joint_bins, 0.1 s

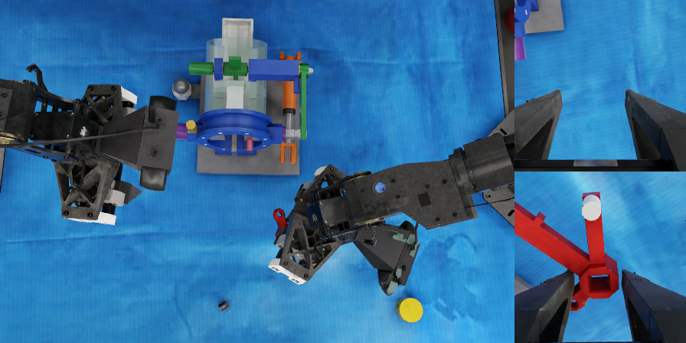R joints 14 9 24 1 40 -138, -103 -63 98, -9 30 -95, -87 44 22, 29. L joints -6 -14 30 -1 54 0, -39 132 192, -5 -33 -94, -99 10 2, 39. Camera -168 -2 809, 21 -2 -98, 1 -100 2

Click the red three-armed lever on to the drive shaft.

130 116 146 120 109 144 0 128 128 128 128 128 128 176
